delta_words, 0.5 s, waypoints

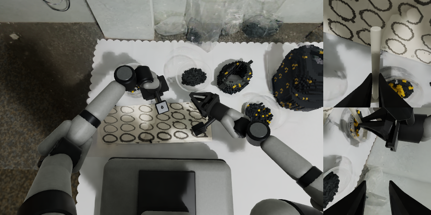R 101 702 215, -72 38 58, -30 -92 24, 30. L -45 794 252, 0 100 -8, -94 -3 -35, 8. Camera 939, -2 97 25, 100 2 0

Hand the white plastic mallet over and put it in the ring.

R right 0 open 1 L right 55 up 58 away 31 tipnear 8 ccw 27 tipright 2 close 8
